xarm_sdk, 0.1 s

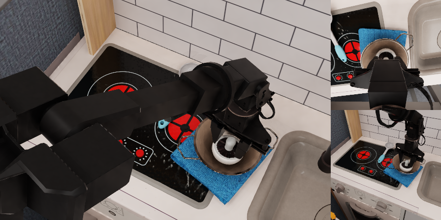R 338 -51 49, 0 1 -100, -6 -100 -1, 30. Camera 38 -153 595, 45 31 -84, 57 -82 0
arm.set_servo_cartesian([337.6, -51.2, 48.7, -179.2, -0.1, -3.5])
arm.set_gripper_position(449)

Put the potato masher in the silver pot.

arm.set_servo_cartesian([338.1, -51.4, 57.0, -179.2, -0.3, -3.6])
arm.set_gripper_position(451)
